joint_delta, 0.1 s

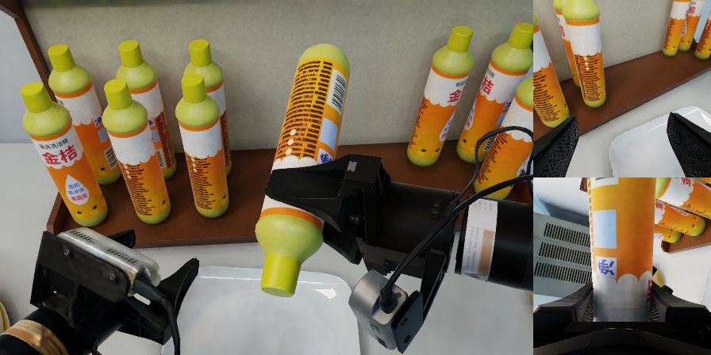R joints 32 78 -41 -59 -37 -60, 261 14 269, 42 89 -18, 19 -28 -94, 45. L joints -22 72 -12 13 -39 -10, 285 151 157, 83 -45 -32, -48 -88 0, 76. Camera 22 32 550, 69 0 -72, -1 -100 -1

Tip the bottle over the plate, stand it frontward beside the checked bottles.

R513495504527521155455 L502501500502492504501
